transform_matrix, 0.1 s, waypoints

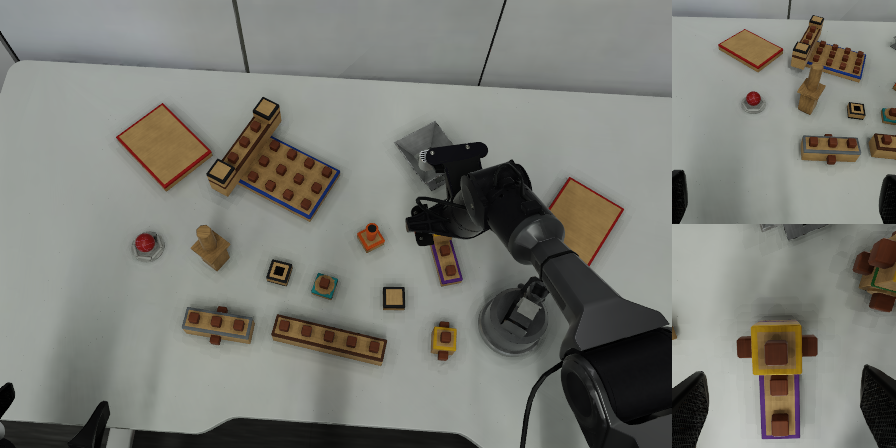R 419 -143 80, 24 7 -97, 27 -96 -1, 80. L 104 285 244, 85 -12 -52, -10 -99 6, 100. Camera 28 -14 943, 40 4 -92, 9 -100 0
right matrix: 0.934 0.268 0.236 0.419 0.258 -0.963 0.071 -0.143 0.247 -0.006 -0.969 0.080; gripper: 0.080
left matrix: 0.522 -0.103 0.847 0.104 -0.004 -0.993 -0.118 0.285 0.853 0.058 -0.519 0.244; gripper: 0.100

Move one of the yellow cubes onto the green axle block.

right matrix: 0.929 0.273 0.250 0.424 0.264 -0.962 0.072 -0.140 0.260 -0.001 -0.966 0.075
